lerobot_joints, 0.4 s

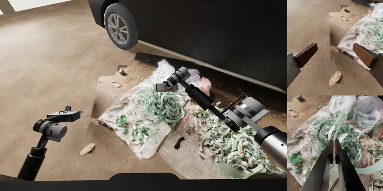R joints 159 -94 -142 -42 26 69 39, 815 -155 335, 57 -1 -82, -1 -100 0, 3. L joints -84 -86 107 -121 12 71 -18, 619 464 334, 72 0 -69, 1 -100 0, 74. Torso joints 184. Base. Camera 134 -1 1038, 67 0 -74, -1 -100 -1
{"right_j1.pos": 159.0, "right_j2.pos": -93.8, "right_j3.pos": -142.4, "right_j4.pos": -42.2, "right_j5.pos": 25.7, "right_j6.pos": 69.5, "right_j7.pos": 38.7, "right_grip.pos": 4, "left_j1.pos": -84.3, "left_j2.pos": -86.5, "left_j3.pos": 106.8, "left_j4.pos": -121.2, "left_j5.pos": 11.9, "left_j6.pos": 70.5, "left_j7.pos": -17.8, "left_grip.pos": 100, "t1.pos": 184.4, "forward.pos": 0.0, "left.pos": 0.0, "turn_left.pos": 0.0}

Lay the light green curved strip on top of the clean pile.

{"right_j1.pos": 159.0, "right_j2.pos": -93.8, "right_j3.pos": -142.4, "right_j4.pos": -42.2, "right_j5.pos": 25.7, "right_j6.pos": 69.5, "right_j7.pos": 38.7, "right_grip.pos": 0, "left_j1.pos": -84.3, "left_j2.pos": -86.5, "left_j3.pos": 106.8, "left_j4.pos": -121.2, "left_j5.pos": 11.9, "left_j6.pos": 70.5, "left_j7.pos": -17.8, "left_grip.pos": 100, "t1.pos": 184.4, "forward.pos": 19.9, "left.pos": -0.6, "turn_left.pos": 1.9}
